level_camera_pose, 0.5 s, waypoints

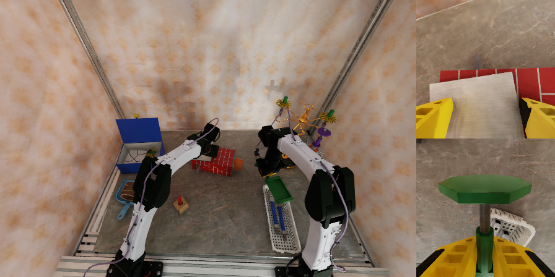R 250 694 436, 0 100 -2, 97 1 26, 14. L -19 717 607, 3 79 61, 96 15 -24, 69. Camera 823, -1 72 69, 100 1 0
R563673359500600498597501526014 L495679402503579561596515476069

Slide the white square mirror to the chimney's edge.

R562673359500600498597501525000 L489679401501582557596516476069
